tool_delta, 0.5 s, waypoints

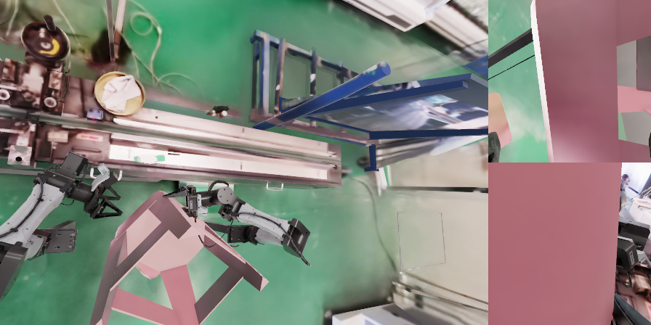R 175 855 5, -99 7 -14, -15 -21 97, 48. L 27 957 4, 91 26 -33, 6 -85 -52, 98. Camera 1100, 47 87 17, 88 -47 0

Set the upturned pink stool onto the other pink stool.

R499499500501500500455 L487510595499496491500
